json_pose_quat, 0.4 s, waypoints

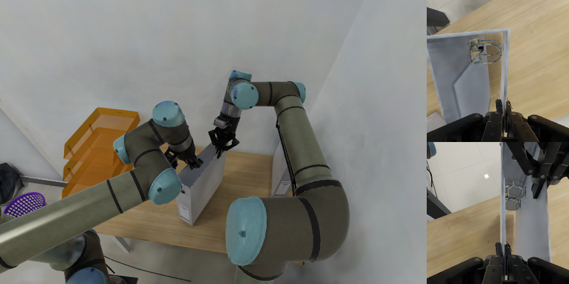R 474 -48 353, -39 18 -90, 43 90 -1, 4. L 408 50 348, 21 -13 -97, 51 86 0, 4. Camera -62 -56 986, 69 4 -73, 10 -99 4
{"right": {"position": [0.474, -0.048, 0.353], "rotation": [0.214, -0.215, -0.952, -0.045], "gripper": 0.004}, "left": {"position": [0.408, 0.050, 0.348], "rotation": [0.119, 0.262, 0.957, -0.035], "gripper": 0.004}}

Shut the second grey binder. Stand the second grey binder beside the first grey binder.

{"right": {"position": [0.475, -0.048, 0.353], "rotation": [0.212, -0.210, -0.953, -0.045], "gripper": 0.018}, "left": {"gripper": 0.000}}
